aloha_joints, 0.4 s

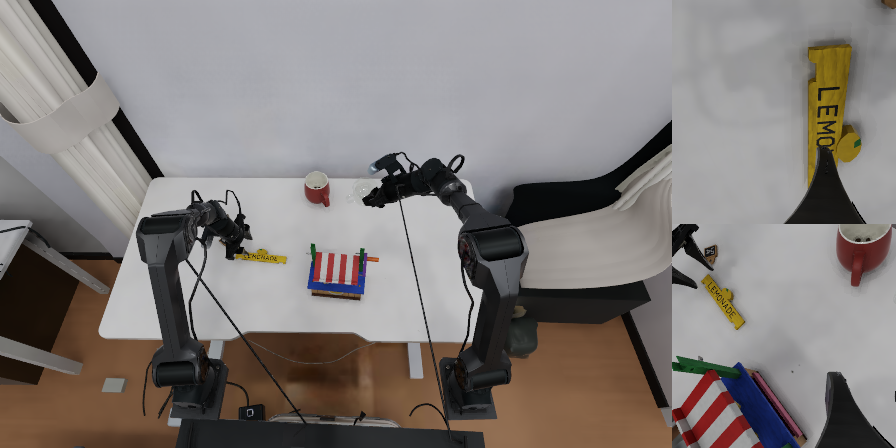R joints 9 116 -86 47 49 -58, 450 -102 275, 25 60 -76, 70 -65 -29, 31. L joints 6 134 -78 -23 35 -59, 415 281 65, 10 -23 -97, 98 -14 14, 43. Camera -135 -16 1090, 52 1 -85, 1 -100 -1
[0.101, 2.339, -1.355, -0.397, 0.604, -1.027, 0.44, 0.151, 2.027, -1.505, 0.814, 0.853, -1.008, 0.31]

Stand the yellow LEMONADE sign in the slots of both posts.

[0.133, 2.386, -1.380, -0.418, 0.671, -1.018, 0.44, 0.151, 2.027, -1.505, 0.814, 0.853, -1.008, 0.31]
